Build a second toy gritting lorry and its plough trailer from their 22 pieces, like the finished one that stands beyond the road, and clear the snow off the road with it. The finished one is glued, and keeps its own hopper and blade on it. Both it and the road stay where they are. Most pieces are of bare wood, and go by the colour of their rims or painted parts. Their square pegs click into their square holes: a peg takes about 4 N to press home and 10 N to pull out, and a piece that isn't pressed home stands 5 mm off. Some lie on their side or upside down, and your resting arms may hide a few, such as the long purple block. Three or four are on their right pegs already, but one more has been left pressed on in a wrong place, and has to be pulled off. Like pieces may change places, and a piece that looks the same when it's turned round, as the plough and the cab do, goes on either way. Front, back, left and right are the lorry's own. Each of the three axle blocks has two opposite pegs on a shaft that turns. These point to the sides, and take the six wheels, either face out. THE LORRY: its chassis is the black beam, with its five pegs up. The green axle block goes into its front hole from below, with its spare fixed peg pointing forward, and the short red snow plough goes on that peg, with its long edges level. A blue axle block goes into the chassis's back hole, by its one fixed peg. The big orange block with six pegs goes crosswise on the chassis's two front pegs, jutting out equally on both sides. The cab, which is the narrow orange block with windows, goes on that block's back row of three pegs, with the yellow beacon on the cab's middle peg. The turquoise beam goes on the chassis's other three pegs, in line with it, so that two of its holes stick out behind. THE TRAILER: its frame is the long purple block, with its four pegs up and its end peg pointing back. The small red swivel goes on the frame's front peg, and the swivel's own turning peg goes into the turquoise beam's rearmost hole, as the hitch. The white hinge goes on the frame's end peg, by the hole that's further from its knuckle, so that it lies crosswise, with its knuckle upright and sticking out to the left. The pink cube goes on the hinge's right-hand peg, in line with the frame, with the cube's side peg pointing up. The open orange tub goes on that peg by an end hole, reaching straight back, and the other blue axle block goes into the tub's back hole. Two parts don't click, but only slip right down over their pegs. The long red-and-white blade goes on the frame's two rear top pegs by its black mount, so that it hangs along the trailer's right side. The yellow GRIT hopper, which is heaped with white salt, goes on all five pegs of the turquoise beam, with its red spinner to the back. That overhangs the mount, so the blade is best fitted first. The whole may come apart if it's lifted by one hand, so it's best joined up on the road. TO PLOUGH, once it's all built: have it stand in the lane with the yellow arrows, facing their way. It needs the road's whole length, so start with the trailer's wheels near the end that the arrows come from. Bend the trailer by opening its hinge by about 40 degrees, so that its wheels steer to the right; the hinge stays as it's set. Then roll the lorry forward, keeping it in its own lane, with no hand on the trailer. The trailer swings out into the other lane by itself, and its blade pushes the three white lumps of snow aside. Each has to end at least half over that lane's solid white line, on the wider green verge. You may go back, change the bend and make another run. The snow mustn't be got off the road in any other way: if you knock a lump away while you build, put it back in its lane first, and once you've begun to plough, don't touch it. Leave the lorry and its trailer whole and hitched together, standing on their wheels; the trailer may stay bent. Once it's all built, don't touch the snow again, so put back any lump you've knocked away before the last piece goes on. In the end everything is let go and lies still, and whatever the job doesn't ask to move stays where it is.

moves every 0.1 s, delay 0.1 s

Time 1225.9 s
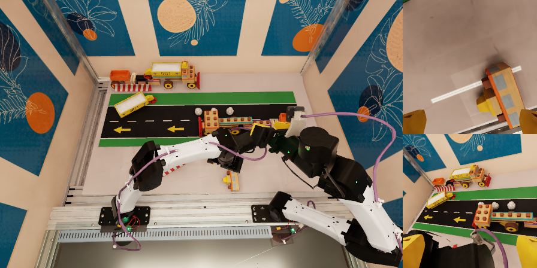C560 R548637339457532585588538530078 L527712334506598518595500468076

R502494491504495501500 L509507474515479506500
R502494492503495501500 L507506478515480505500
R501494492503495501500 L506506474517481503500
R501494492503495501500 L505505473518481502500
